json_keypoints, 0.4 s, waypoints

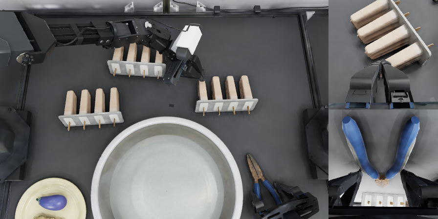R -124 -248 17, 53 21 -82, -35 94 2, 62. L 181 -95 53, -33 -74 -59, -92 40 0, 0. Camera -149 3 795, 30 1 -95, 0 -100 -1
{"right": {"points": [-186.6, -273.3, 115.8, -109.3, -286.6, 16.2, -137.7, -210.0, 17.4]}, "left": {"points": [220.2, -6.0, 123.4, 172.0, -90.8, 52.7, 190.3, -98.8, 52.7]}}

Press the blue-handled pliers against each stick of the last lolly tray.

{"right": {"points": [-194.5, -275.4, 113.0, -116.3, -290.3, 14.3, -144.6, -212.9, 14.5]}, "left": {"points": [218.1, -6.5, 122.6, 168.7, -89.7, 50.9, 186.9, -98.0, 50.8]}}
